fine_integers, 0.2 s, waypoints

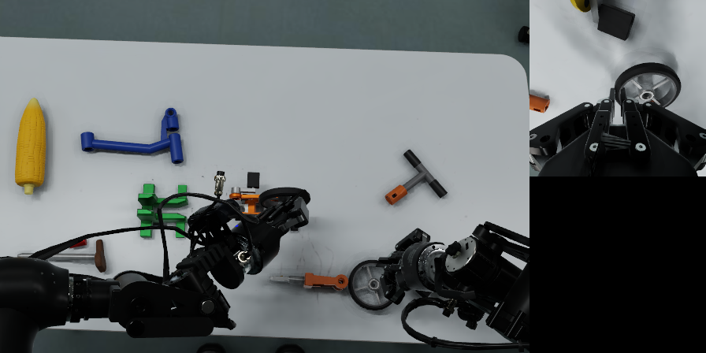R 313 -237 33, 16 30 -94, -88 48 0, 10. L 407 -83 126, 65 -56 -50, 0 -67 74, 11. Camera 158 -27 1044, 30 0 -95, 1 -100 0
31325,-23692,3316,-14484,24401,2528,999,40651,-8339,12609,21821,3603,8140,1083

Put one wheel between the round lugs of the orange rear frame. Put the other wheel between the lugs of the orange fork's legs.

31321,-23680,3339,-14487,24396,2522,0,40431,-7432,10056,21957,3675,8041,0
